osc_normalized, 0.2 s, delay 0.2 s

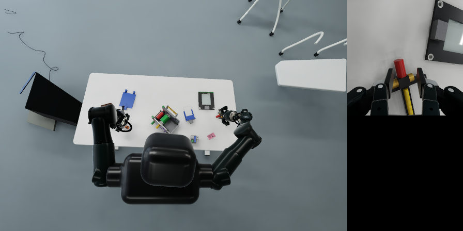R 424 -395 56, 32 30 -90, 91 17 38, 37. L 334 309 51, 9 15 -98, 87 -49 0, 37. Camera 10 -45 1283, 31 0 -95, 2 -100 1

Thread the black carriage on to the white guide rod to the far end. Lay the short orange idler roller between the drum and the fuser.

[0.004, 0.005, -0.041, 0.000, 0.000, 0.000, 0.16, -0.001, 0.002, -0.043, 0.000, 0.000, 0.000, 0.14]
